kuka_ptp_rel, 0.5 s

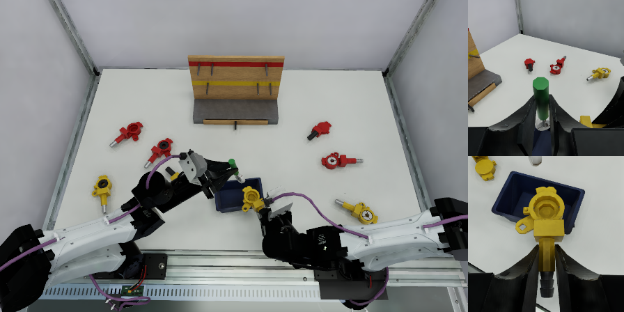R joints 91 59 25 -6 56 38, 124 -58 111, 82 44 -37, 46 -89 -3, 17. L joints -50 54 17 46 10 -1, 196 24 235, 49 -86 15, -87 -50 0, 15. Camera -174 16 938, 50 0 -87, 1 -100 0

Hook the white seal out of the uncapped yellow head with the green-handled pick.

R: PTP_REL {A1 -11.73, A2 -1.78, A3 -2.33, A4 -1.28, A5 0.05, A6 1.94}
R: GRIP(0.0)
L: PTP_REL {A1 0.70, A2 -0.06, A3 -1.21, A4 0.73, A5 0.83, A6 -0.04}
L: GRIP(0.0)
